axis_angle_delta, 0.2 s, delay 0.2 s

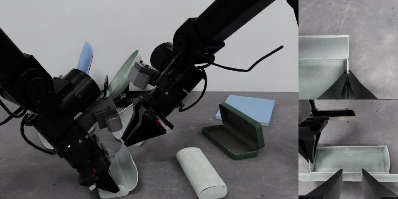R 285 33 74, -20 67 -71, 96 27 -2, 25. L 193 57 23, 15 -54 -83, -96 -27 0, 2. Camera -339 -16 368, 95 1 -32, 1 -100 0

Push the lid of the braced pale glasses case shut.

right position: 0.0 0.9 0.0; rotation: 0.58 -0.48 -0.65 0.5; gripper: 2.6
left position: 0.0 0.1 0.2; rotation: 0.06 0.01 -1.00 0.4; gripper: 2.6
